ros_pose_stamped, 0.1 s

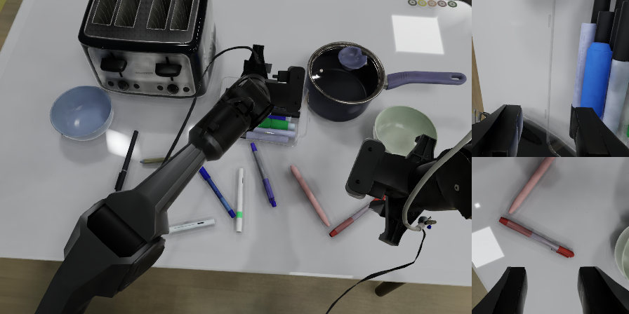R 293 -238 183, 24 3 -97, 90 -39 21, 34. L 549 -44 110, 70 -11 -71, -70 9 -71, 34. Camera 111 -14 692, 42 1 -91, 3 -100 0
right_pose: {position: {x: 0.2928, y: -0.2385, z: 0.1829}, orientation: {x: 0.827, y: 0.549, z: 0.109, w: 0.055}}
right_gripper: {position: 0.0343}
left_pose: {position: {x: 0.5487, y: -0.0439, z: 0.1096}, orientation: {x: -0.607, y: 0.696, z: -0.294, w: 0.246}}
left_gripper: {position: 0.0342}

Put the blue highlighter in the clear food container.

right_pose: {position: {x: 0.2927, y: -0.2385, z: 0.1828}, orientation: {x: 0.826, y: 0.550, z: 0.109, w: 0.056}}
right_gripper: {position: 0.0348}
left_pose: {position: {x: 0.5367, y: -0.0351, z: 0.1219}, orientation: {x: -0.613, y: 0.694, z: -0.291, w: 0.240}}
left_gripper: {position: 0.0604}
